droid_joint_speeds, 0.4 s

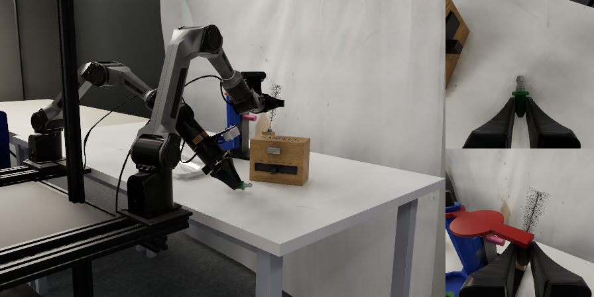R joints 6 115 -66 -29 -41 19, 529 -102 196, 85 51 -12, 52 -85 2, 17. L joints -73 140 -107 21 19 -28, 252 -277 26, 36 -58 -73, -86 -51 -1, 14. Camera -523 -1103 349, 65 73 -20, 75 -66 0

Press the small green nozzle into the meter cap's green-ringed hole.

[0.00, 0.00, 0.00, 0.00, 0.00, 0.00, 1.00, 0.00, -0.50, 0.58, 0.13, 0.09, -0.24, 1.00]
